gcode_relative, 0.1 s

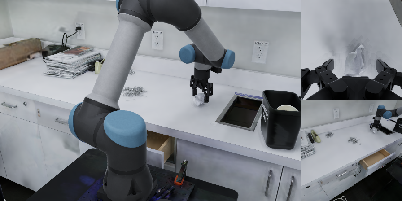R 668 -34 33, 0 0 -100, -59 -81 0, 85. Camera -629 -366 614, 83 38 -41, 42 -91 0

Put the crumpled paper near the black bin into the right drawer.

G91 G1 X0.1 Y0.2 Z0.5 A0.0 B0.0 C0.0 S44.6
